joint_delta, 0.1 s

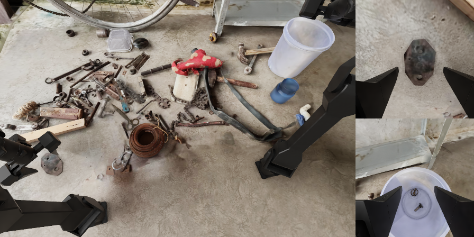R joints -35 112 115 -47 0 0, 437 -617 260, 58 -42 -70, -57 -82 1, 56. L joints 37 95 58 -55 0 2, 212 473 37, -2 -1 -100, 57 -82 0, 79. Camera -11 38 653, 41 -11 -91, -24 -97 0

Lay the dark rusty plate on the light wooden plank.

R500500500500500500499 L501505492511500501503
